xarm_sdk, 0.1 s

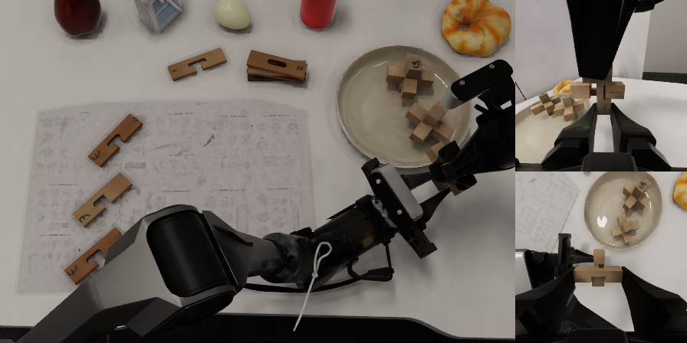R 310 -225 153, 16 25 -95, 55 -83 -12, 69. L 300 -216 81, 55 -83 -11, -83 -55 -9, 19. Camera -1 26 859, 37 0 -93, 4 -100 1
right.set_servo_cartesian([309.5, -224.8, 152.8, -172.8, -15.7, 31.7])
right.set_gripper_position(586)
left.set_servo_cartesian([300.5, -216.3, 80.8, -138.7, -81.8, -97.8])
left.set_gripper_position(159)

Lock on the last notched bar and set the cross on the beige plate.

right.set_servo_cartesian([304.9, -226.3, 145.8, -172.3, -14.5, 31.4])
right.set_gripper_position(479)
left.set_servo_cartesian([300.3, -216.2, 80.7, -139.4, -82.1, -97.0])
left.set_gripper_position(49)
